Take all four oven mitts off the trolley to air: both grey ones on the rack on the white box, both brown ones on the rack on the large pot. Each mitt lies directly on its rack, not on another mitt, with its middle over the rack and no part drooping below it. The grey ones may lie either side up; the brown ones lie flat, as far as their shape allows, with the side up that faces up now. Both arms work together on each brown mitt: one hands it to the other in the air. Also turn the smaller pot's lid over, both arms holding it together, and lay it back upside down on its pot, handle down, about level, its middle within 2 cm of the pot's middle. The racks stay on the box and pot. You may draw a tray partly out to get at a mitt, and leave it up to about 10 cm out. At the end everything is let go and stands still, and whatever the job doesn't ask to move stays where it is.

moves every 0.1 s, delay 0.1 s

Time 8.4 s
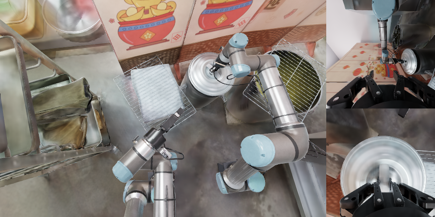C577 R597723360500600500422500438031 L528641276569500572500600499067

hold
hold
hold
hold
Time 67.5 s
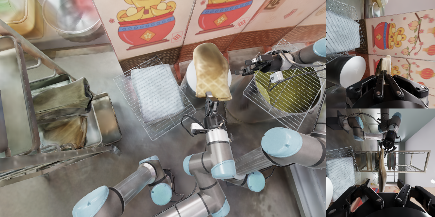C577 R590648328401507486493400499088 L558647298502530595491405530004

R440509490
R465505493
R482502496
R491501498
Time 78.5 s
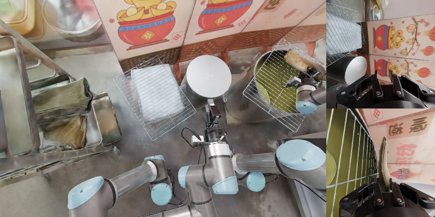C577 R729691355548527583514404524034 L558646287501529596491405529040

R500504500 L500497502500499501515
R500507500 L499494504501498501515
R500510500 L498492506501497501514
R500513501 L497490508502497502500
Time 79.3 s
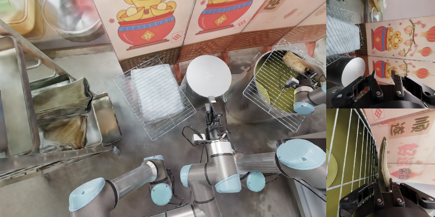C577 R729695354548528583514404524034 L557643289498528596491404527055

R500508501 L496488509502496502500
R500505501500500500514 L496489509502496502500
R500503501 L496489510502496502500
R499501501500500500514 L495489510502496501500
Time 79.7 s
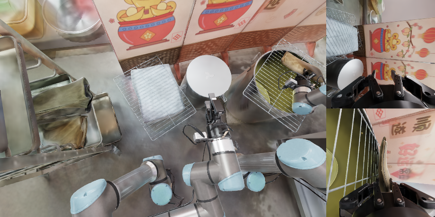C577 R729697354548528583514404524034 L556640291494526596492404526055

R499500500500500500514 L495489510502496501500
R498499499500500500520 L495489509502496501500
R497499498500500500507 L495489509502496502500
R495499494500500500507 L495489509502496502500
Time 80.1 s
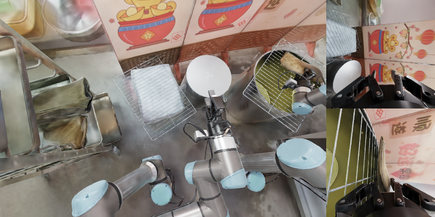C577 R729697354549528583514404524048 L555637293491524597492403524055

R493498490500500499507 L495489509502496502500
R492497487 L495489510502496502500
R491497485 L495489510502496502500
R490498483 L495490510502496502500
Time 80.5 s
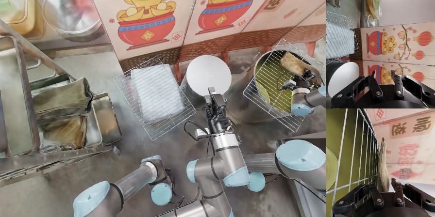C577 R727697353549528583514404524055 L554634295487523597493403522055

R490498482 L495490509502496502500
R490498482 L495490509501496502500
R490498482 L495490509501496502500
R490498483 L494490509501496502500
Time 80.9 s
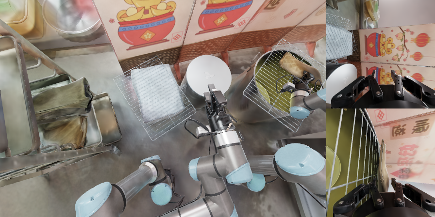C577 R725697348549528583514404524055 L553632298484521596494402520055

R490498483 L494491509501496502500
R492498487 L495493507501497501500
R493496487500500500505 L496493507501497501500
R493494488500500500505 L496493507502497501500
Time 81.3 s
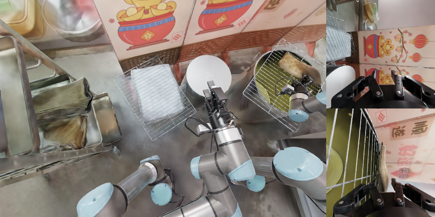C577 R723697345549528583514404524055 L551630300481520596494402519055

R494494490500500500505 L497494506
R494493491500500500514 L496494506501498501500
R495492492500499500510 L496495506501498501500
R495491493500499500508 L496495506501498501500
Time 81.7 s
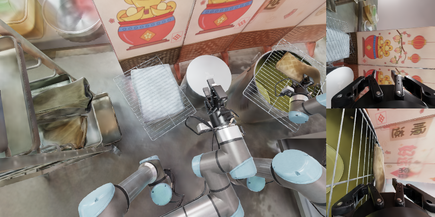C577 R722696342549527583514404524060 L551628301479518596495402518055

R496492494500499500508 L497496505
R496492494500500500511 L498496504501498501500
R497493494500500500508 L498497503
R497493494500500500509 L498498502
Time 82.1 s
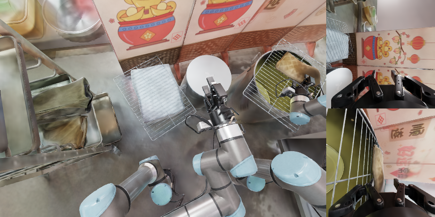C577 R721694341549527583514404524068 L550627302477518596495402517055

R497493495500500500509 L498498502
R497493495 L499498502
R498494496 L499499502
R498495496500500500508
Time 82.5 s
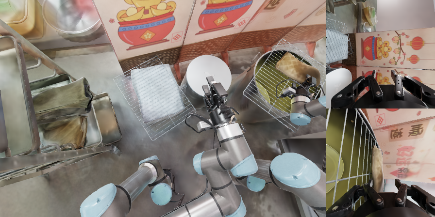C577 R720693340549527583514404524077 L550627303476517596495401516055

R498495497500500500508
R498496497500500500508
R498496497500500500508
R498496497
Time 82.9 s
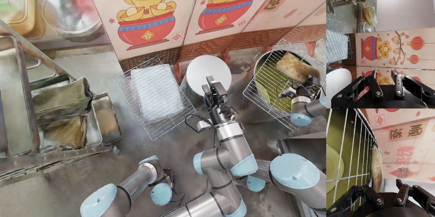C577 R720692339549527583514404524085 L549627303476517596495401516055

R498496497
R498495497
R498495497
R498496497
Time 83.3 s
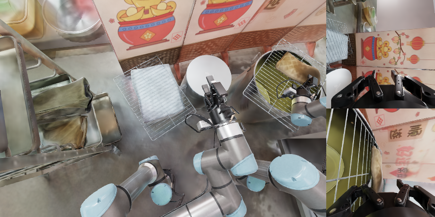C577 R719691338549527583514404524085 L549627303476517596495401517055

R498496497
R498496497
R498496497
R498496497
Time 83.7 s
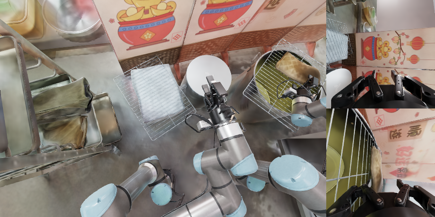C577 R719690338549527583514404524085 L549627303476517596495401517055

R499496497
R499497498
R499498499
R499498499
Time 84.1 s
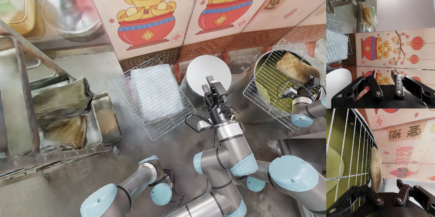C577 R719690337549527583514404524085 L549627303476517596495401517055

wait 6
L498497502500498501500
L494491509501495503500
L486481520503490505500
L475471533505484507500
L462463547506477510500
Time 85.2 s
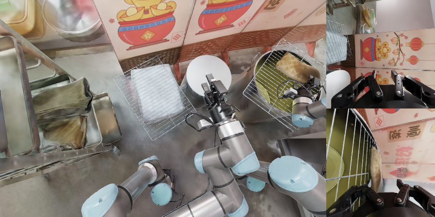C577 R718689337549527583514404524085 L548625305472516595497401515055

L447459558506470513500
L430461567506463515500
L413468572504456517500
L395481574502450518500
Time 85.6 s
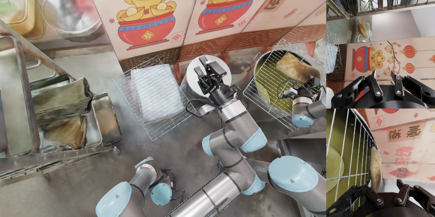C577 R718689337549527583514404524085 L537615318450507587503401510055

L414491556501460514500
L401506552498456513500
L387523545496453512500
L408523533496462508500
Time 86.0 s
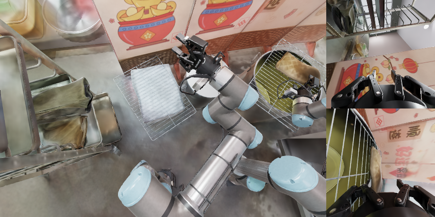C577 R719689337549527583514404524085 L512611335419496559513402512055

L390541528494457507500
L377559518492453505500
L400552512493462504500
L386570503491457502500
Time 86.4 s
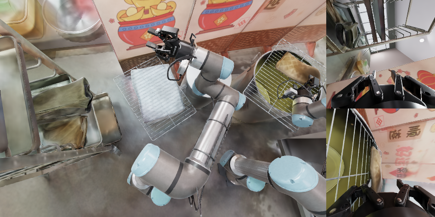C577 R719689337549527583514404524085 L489619341405493531514403520055

L379585492490455499500
L403571491492464499500
L396585481492462497500
L397593472492462495500
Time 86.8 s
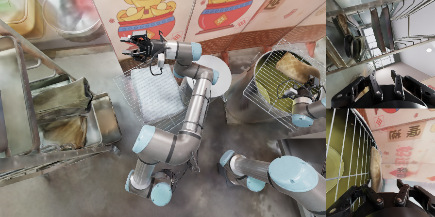C577 R719689337549527583514404524085 L462636341400494498505405531055

L419576476494471495500
L420581470494470494500
L427579468495473494500
L434575468496475494500
